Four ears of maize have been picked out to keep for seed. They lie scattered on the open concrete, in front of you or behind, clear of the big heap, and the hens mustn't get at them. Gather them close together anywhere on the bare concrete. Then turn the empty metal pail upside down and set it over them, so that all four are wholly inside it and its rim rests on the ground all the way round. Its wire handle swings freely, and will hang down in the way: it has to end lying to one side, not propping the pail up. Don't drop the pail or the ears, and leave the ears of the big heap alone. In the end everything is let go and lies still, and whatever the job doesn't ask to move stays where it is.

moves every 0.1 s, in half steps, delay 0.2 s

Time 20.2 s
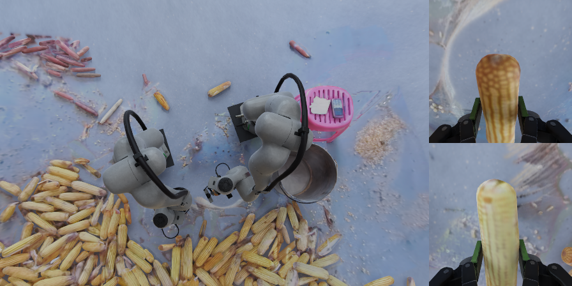C579 R443890227503600508556505417045e431726272 L517887256501600499452502588046e568734306

R524486496496514495490 L515534428503512502490
R524486496496516495490 L517552429505514503490
R522484495496516495490 L520566424504516500490
R519486495496512495490 L515562439504512500490
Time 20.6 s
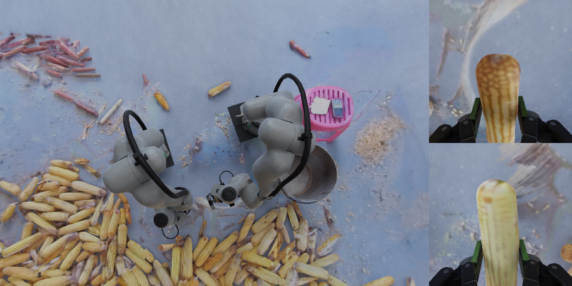C579 R444890227504600507551504414045e431725273 L520888247501600499457502590046e571738303

R519484495496512495490 L509576454504508500490
R519486495496512495490 L503582467
R521486496496512495490e505494519 L501584475
R518486497496510495490e506494517 L499570478
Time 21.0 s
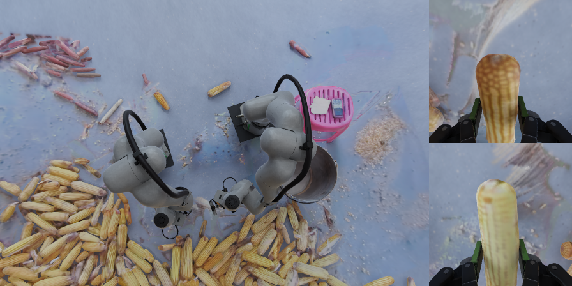C579 R445889227505600507547504412045e431725273 L522895241500600501460499592046e573744296

R518486497495510497490 L498564480
R516486496495508497490 L496556479
R513486494498508496490 L498550480
R510486492498508496490 L499544483
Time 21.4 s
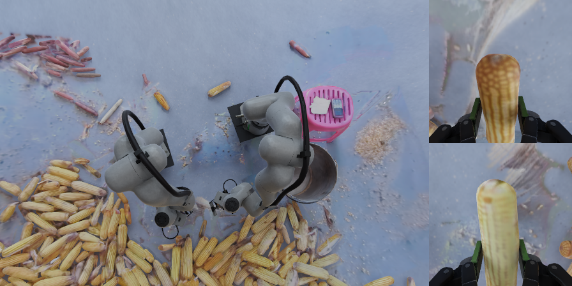C579 R447889227505600506544503410045e432725274 L523903240501600503462498592046e573750291

R509488493498508496490 L498542485
R509488496498508496490 L498540485
R511488497498506496490 L498540485
R511488497498506496490 L499540486
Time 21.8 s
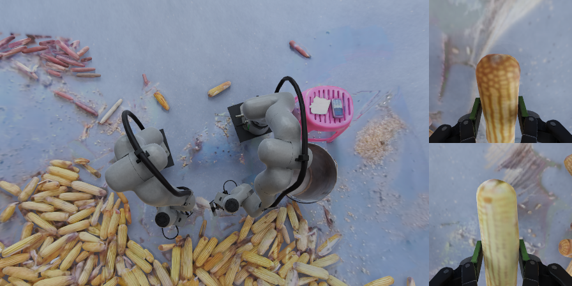C579 R447888226505600505541502409045e432725275 L523906239501600503462498593046e572753289

R511488497498506496490 L498538487
R505492499 L498532487
R503496499 L497528489
L499524490
